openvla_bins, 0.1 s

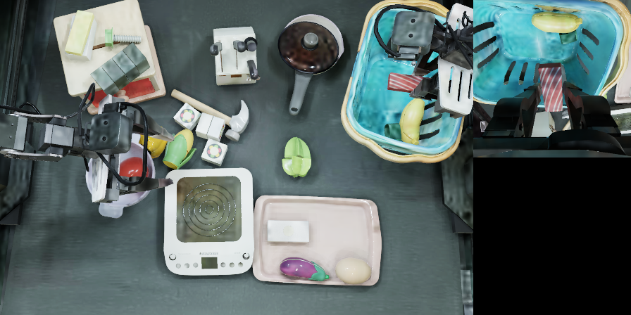R 277 -114 722, -26 15 95, -22 95 -21, 25. L -109 3 726, 84 14 52, 1 -97 25, 61. Camera 851, -1 -23 -97

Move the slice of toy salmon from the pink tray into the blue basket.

130 124 135 129 129 130 76 128 128 128 128 128 128 255
